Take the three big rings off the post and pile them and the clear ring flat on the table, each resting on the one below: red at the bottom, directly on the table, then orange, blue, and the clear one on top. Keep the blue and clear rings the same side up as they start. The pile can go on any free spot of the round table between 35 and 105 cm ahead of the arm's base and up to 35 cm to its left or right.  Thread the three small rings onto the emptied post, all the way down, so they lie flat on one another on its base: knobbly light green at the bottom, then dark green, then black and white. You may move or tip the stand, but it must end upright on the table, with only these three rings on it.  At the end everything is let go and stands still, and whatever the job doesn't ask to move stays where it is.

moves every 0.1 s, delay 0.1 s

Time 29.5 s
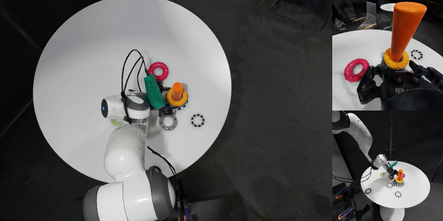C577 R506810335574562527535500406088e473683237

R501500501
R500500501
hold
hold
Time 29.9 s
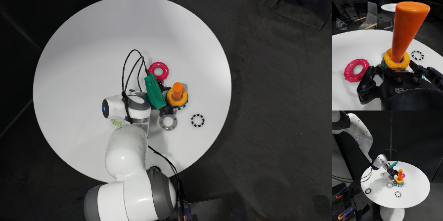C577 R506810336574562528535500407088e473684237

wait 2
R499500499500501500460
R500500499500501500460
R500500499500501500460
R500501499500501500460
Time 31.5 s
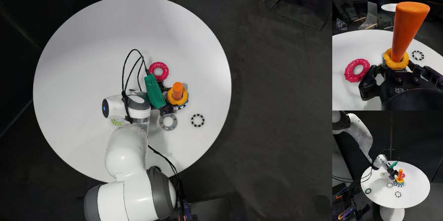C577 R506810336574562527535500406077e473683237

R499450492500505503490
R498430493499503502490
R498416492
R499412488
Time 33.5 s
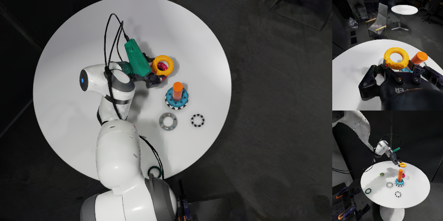C577 R490777358567564536547500412077e473678233

R490527523502490498490
R493530520502490498490
R495533518503490498490
R495539517503489498490
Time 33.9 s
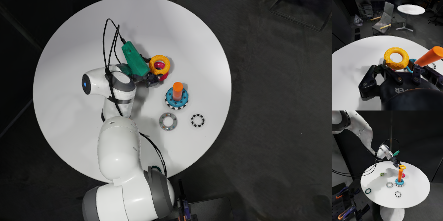C577 R487788362565564541555499416077e472684237

R496530514503491498490
R495532513503492499490
R494531513503492499490
R494530512503493499490
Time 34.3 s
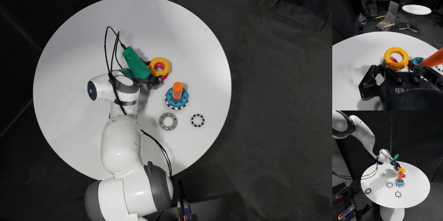C577 R487800364562564546561499421077e472692241

R495523511503494499490
R496519510503495499490
R496515510503496499490
R495513510503496499490
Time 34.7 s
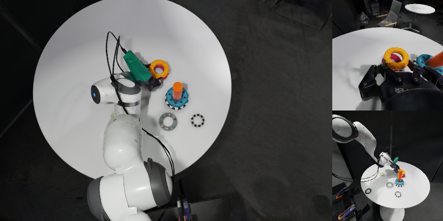C577 R486808365561564547562498422077e471696243

R495511509503497499490
R495510508503497499490
R496506508503497499490
R497505507503497499490
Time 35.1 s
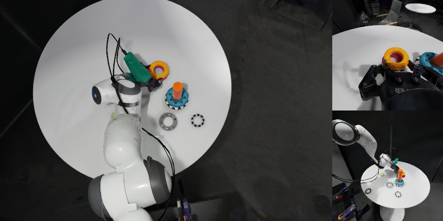C577 R486812365561564547563498422077e471700244

R497505507503497499490
R497505507503497499490
R497505507503496499490
R497503507503496499490
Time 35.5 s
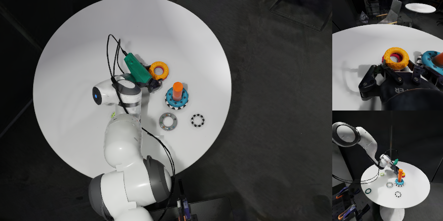C577 R486815366561563548563498422076e471702245

R497500506503496499490
R497498506503497500490
R496497506503497500490
R496498506503497500490
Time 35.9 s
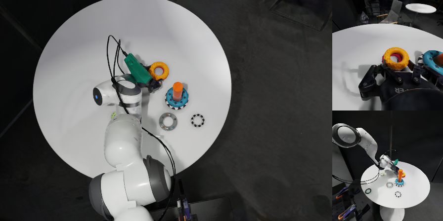C577 R486815366561563548563499422076e471703245

R496498505502497500490
R497498504502497499490
R499499502
hold
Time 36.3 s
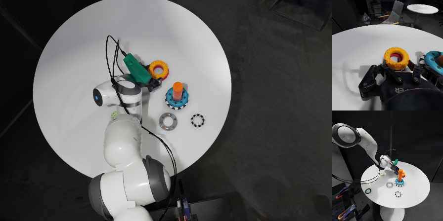C577 R485815367560562551565500424076e470703245

hold
hold
hold
hold
R500500499500501500514
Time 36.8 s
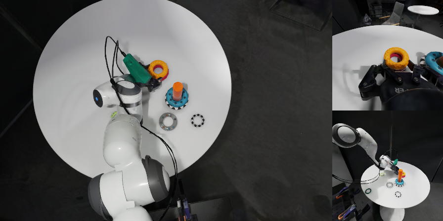C577 R485815368560561551565500424076e470703245

R500500499499501500512
R500500499499500500512
R500500499499500500506
hold
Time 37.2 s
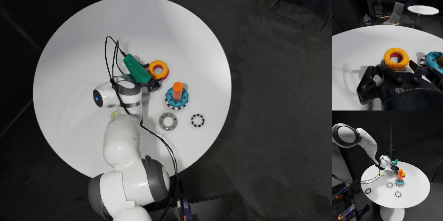C577 R485815368560561551565500424088e470703245

hold
hold
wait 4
R493492491
R486484484
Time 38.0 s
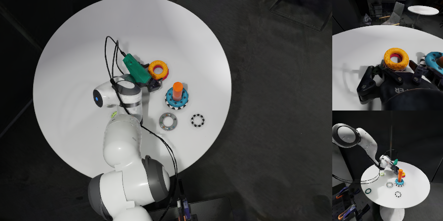C577 R485815368560561552565500424088e470703245

R487481477505507504500
R491480471510513507500
R499483468516521510500
R506486467521526512500
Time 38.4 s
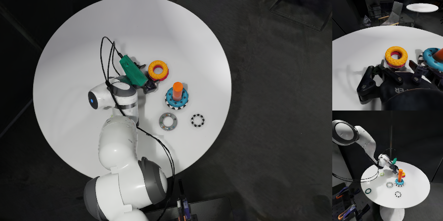C577 R481812364560561552561507421088e468699243

R511489466524529514500
R513490466525531515500
R514490466525531515500
R514488466525532515500
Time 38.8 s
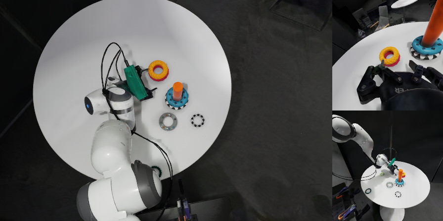C577 R482811357565559548536533412088e465695240

R514488466526532515500
R513487466526532515500
R513488466526531515500
R513488466526531515500
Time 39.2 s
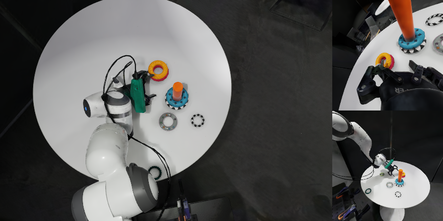C577 R485810350570558542502557418088e463692238

R513488466526531515500
R513487466526532515500
R513487466526532515500
R512487465526532515500
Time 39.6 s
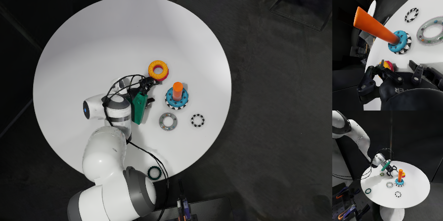C577 R488809342572560535466575443088e462687236

R512488467524530514500
R511488469523527512500
R509489476516519508500
R506490482509512504500
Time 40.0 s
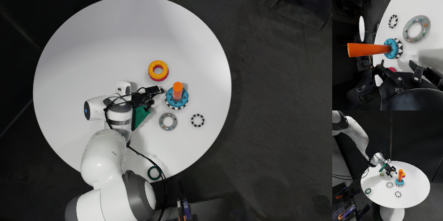C577 R490807335573562529445578472088e462684234

R504492487505507502500
R503492490503504501500
R504493492502503500500
R504493492502503500500
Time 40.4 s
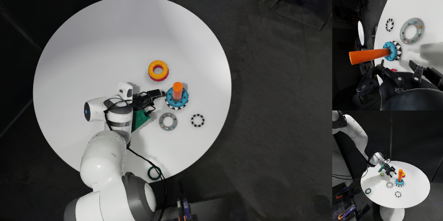C577 R490807334573562528443578476088e462682233

R503494494
R501495495
R500497497
hold
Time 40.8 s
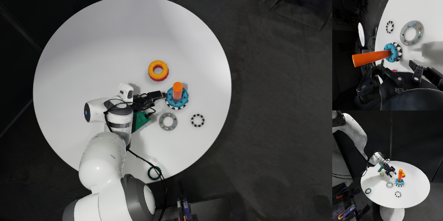C577 R491806332573562528442578478088e461681232

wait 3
R500501502
R500501502
R500501502
R500501502
R500501502
R500501502
R506507503500500500460
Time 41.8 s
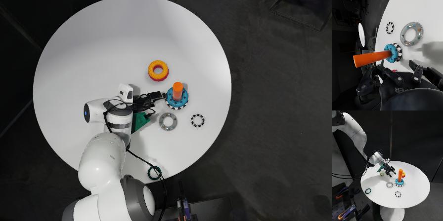C577 R491805331574562528442579479088e461681231

R511513505500500500460
R511513505500500500460
R512517506500499500463
R510518509500499501472
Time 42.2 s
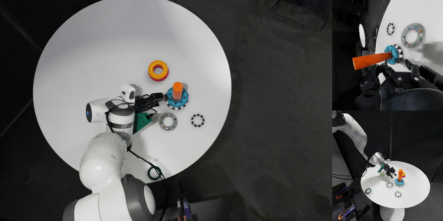C577 R494807331575561526443579479057e462682232

R507516510501498501482
R507515512501498501491
R506514512
R506513513501498502500
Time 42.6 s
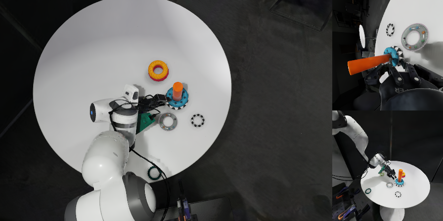C577 R496809331575561525443579478038e462683233

R504512512501497502500
R505512512501497502500
R505512512501497501500
R505511512501497501500
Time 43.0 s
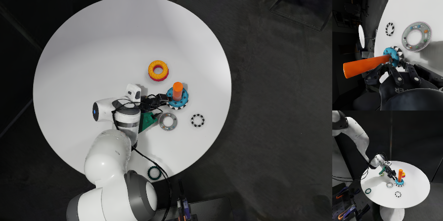C577 R498811332575562525442579479038e462685234

R503509511501497501500
R501508511501497501500
R500506510501497501500
R499506510501497501500
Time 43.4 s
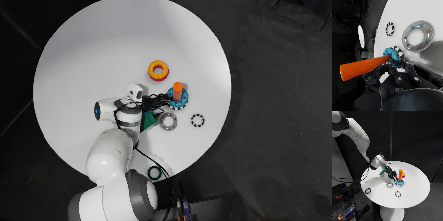C577 R499812332575562525442579479038e463686235

R499506509501497501500
R500505508501497500500
R501504505
R500502503
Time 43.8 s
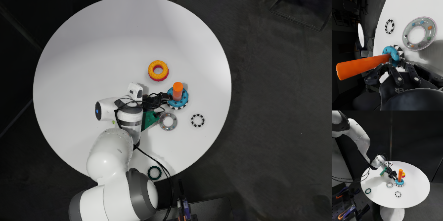C577 R499813334574562527442578478038e463687236

hold
hold
hold
hold
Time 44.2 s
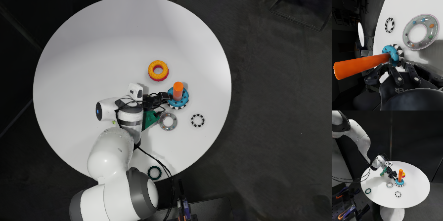C577 R499814335574562528442579478038e463687236

hold
hold
R500500499500500500461
R500500499500500500461
R500500499500500500464
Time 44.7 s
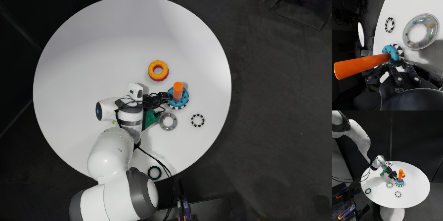C577 R499814335574562528442579478032e463687236

R500501497499501500472
R500502496499501500472
R500502496499501500472
R500502496
R500501497
R500501497
R500501497
R501501497
R501501497
R500488495500502502490
R500474493500504503490
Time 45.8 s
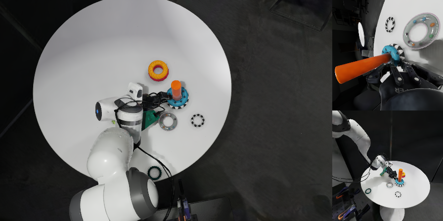C577 R499813335574562528442579478027e463687236

R500451494500503503490
R500430495
R499415496
R499409494
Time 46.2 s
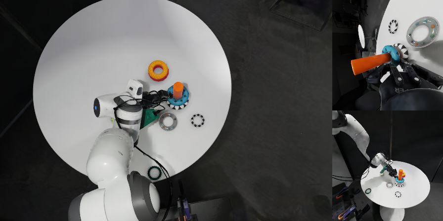C577 R499801335574562526441578481027e465679232

R499409492
R499411491
R499416495
R498421499
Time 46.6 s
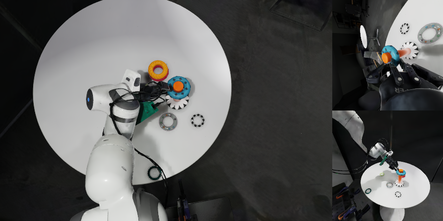C577 R499776336573563526440578481027e469668223

R496448514499494500490
R494474528499489500490
R493494539499486499490
R492510548500484499490
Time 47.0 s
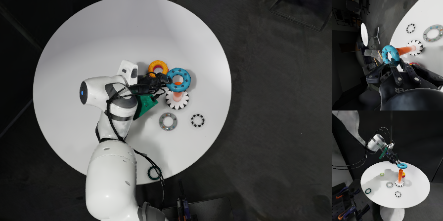C577 R498764339572564528440577477027e471663219

R493517554501483498490
R492520557502483498490
R494514547502486497490
R490517544502486497490
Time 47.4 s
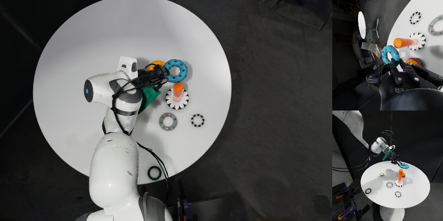C577 R496770349567565537443576469027e471667224

R486520542502484497490
R482525543502482498490
R487518535502486498490
R485521527502486498490
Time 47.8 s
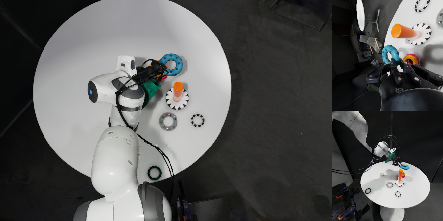C577 R492779357562564545448576462027e470674229

R481524521503485498490
R477530518503483498490
R482522515503487498490
R484524512503488498490
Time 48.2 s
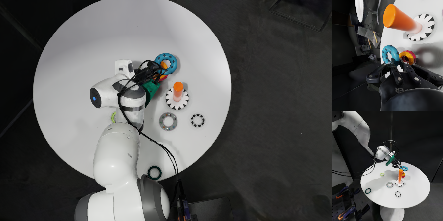C577 R487790360556565552454576455027e469679233

R484523512504489498490
R484523511504489499490
R487516511504491499490
R490514512504493499490
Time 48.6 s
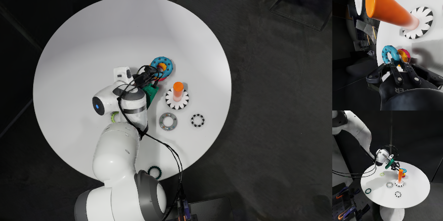C577 R484798359552564556457577452027e468683235

R492510513504495499490
R492508513504495499490
R493507512503496499490
R493506512503496499490
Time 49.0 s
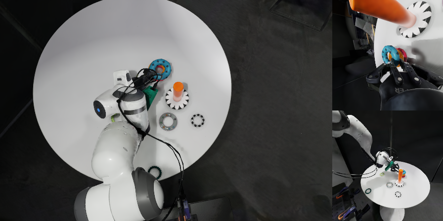C577 R483804359551564557458577451027e466687237

R494502512503496499490
R495501512504496499490
R495501512504496499490
R495502512504496499490
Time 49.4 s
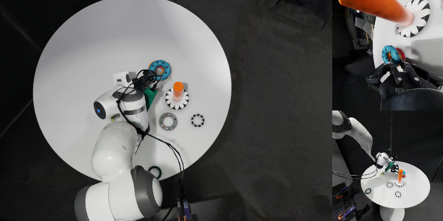C577 R482806359551564557459577451027e466689238

R495502512503496500490
R495499512503496500490
R496497512503496500490
R496496511503496500490
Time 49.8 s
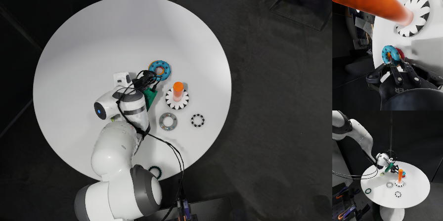C577 R482808359551564557459577452027e465690238

R496496511503496499490
R496496511503496499490
R496496509502497499490
R497497506
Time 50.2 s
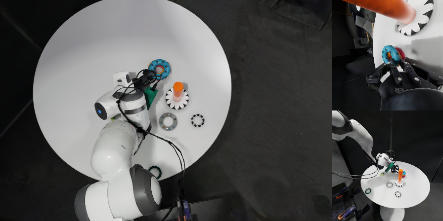C577 R482807361550563559460578452027e465691238

R498498503
hold
hold
hold
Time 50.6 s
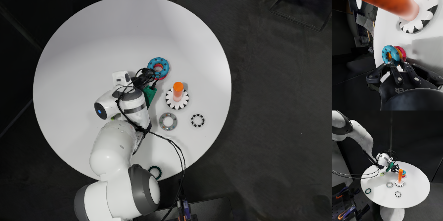C577 R481807362550562561461579452027e464691239

hold
R501500499500500500540
R500500499500500500540
R500500499500500501540
R500500499500500501540
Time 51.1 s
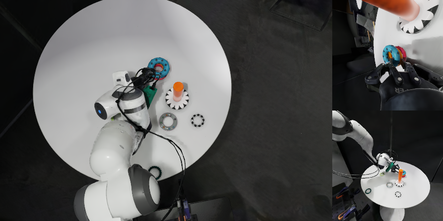C577 R481807362550562561461579452040e464691239

R500500499500500500540
R500500499500500500535
R500500499500500500527
R500500499500500500518
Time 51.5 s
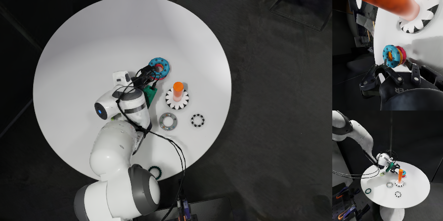C577 R481807362550562561461579452074e464691239

R500500499500500500510
hold
hold
hold
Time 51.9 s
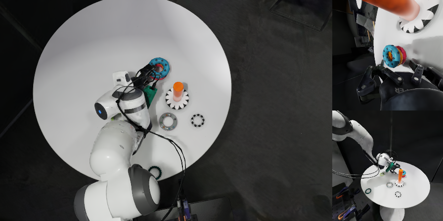C577 R481807362550562561461579452088e464691238

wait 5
R494492489
R489484479
R490482467493497495500
R495481458487494490500
R505484448478490484500
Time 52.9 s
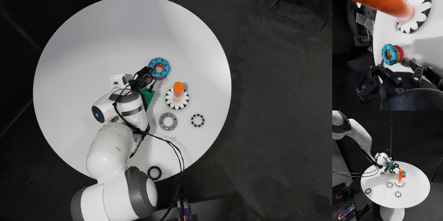C577 R477805357549562561465578448088e463687236

R513489440472488479500
R515494436468487477500
R515496435466486476500
R513498438465485476500
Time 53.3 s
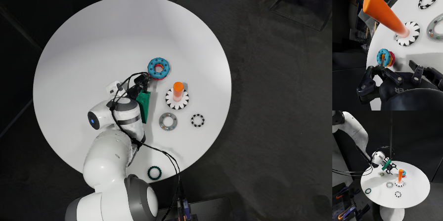C577 R480804345554566552487568428088e463680231

R512498441465485476500
R512500445466486477500
R512501448467487479500
R513507443469488480500
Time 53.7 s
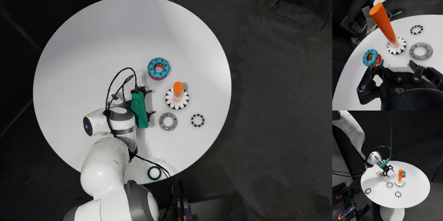C577 R483806330563566541514542410088e463675228

R514513437471488481500
R512516442474490484500
R510517451477491485500
R506508469484495490500
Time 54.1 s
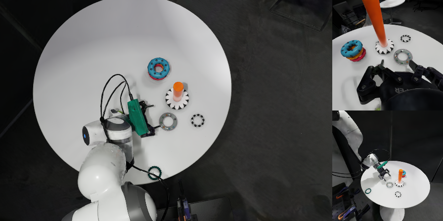C577 R487812314570563532531512406088e462674227

R503502484490498494500
R501498493495500497500
R501497496496501498500
R501497496497501498500
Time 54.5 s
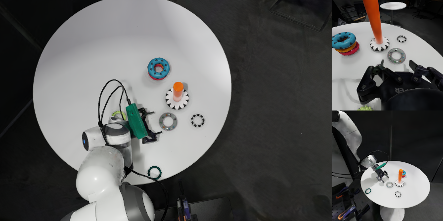C577 R488813309573562530536503407088e461675227

R501497496497501498500
R500498497497502499500
R499499498
R498498500
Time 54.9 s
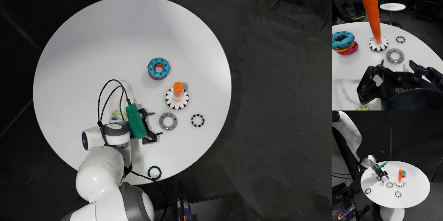C577 R488813308574561528535500406088e461675227

R499498502
R500499502
hold
hold
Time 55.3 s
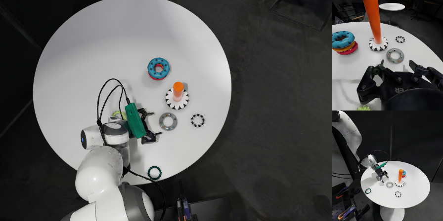C577 R487813308574562527535499406088e461675227

hold
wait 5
R506510501
R511518502
R512522502
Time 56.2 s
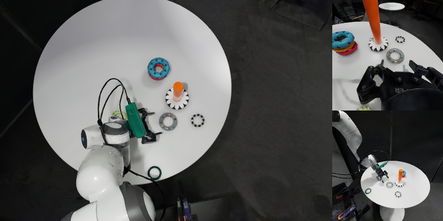C577 R488813308574562526534499406088e462675227

R515524505
R514523508
R514520511503498501500
R513518512503497501500
